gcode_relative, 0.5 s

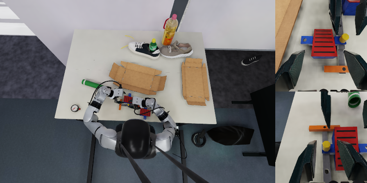R 242 57 56, 2 88 -47, 100 -3 -1, 33. L 284 103 56, -3 -73 -69, -100 4 0, 66. Camera 14 4 1000, 33 0 -95, 6 -100 2

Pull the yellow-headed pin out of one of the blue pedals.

T1 G91 G1 X-0.1 Y5.9 Z-12.7 A-0.1 B0.0 C-0.1 S31.7
T2 G91 G1 X-0.4 Y-10.9 Z-13.1 A0.2 B-0.1 C0.0 S65.7
